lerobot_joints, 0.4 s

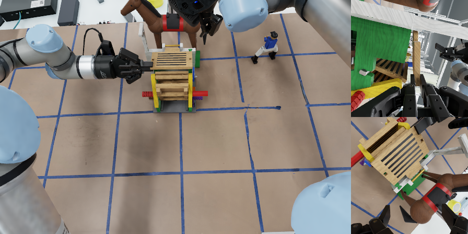R joints 102 -65 73 -117 -81 236, 700 -50 283, 27 21 -94, 63 70 34, 87. L joints -80 -129 -81 -147 13 75, 613 85 205, -4 -100 0, 23 -1 97, 10. Camera 175 -20 791, 40 4 -91, -2 -100 -5
{"right_j1.pos": 102.1, "right_j2.pos": -64.8, "right_j3.pos": 73.0, "right_j4.pos": -117.0, "right_j5.pos": -81.5, "right_j6.pos": 236.3, "right_grip.pos": 99, "left_j1.pos": -80.0, "left_j2.pos": -129.4, "left_j3.pos": -81.3, "left_j4.pos": -147.4, "left_j5.pos": 12.7, "left_j6.pos": 74.8, "left_grip.pos": 12}

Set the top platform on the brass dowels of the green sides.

{"right_j1.pos": 102.1, "right_j2.pos": -64.8, "right_j3.pos": 73.0, "right_j4.pos": -117.0, "right_j5.pos": -81.5, "right_j6.pos": 236.3, "right_grip.pos": 100, "left_j1.pos": -80.0, "left_j2.pos": -129.5, "left_j3.pos": -81.8, "left_j4.pos": -145.8, "left_j5.pos": 12.7, "left_j6.pos": 74.3, "left_grip.pos": 0}
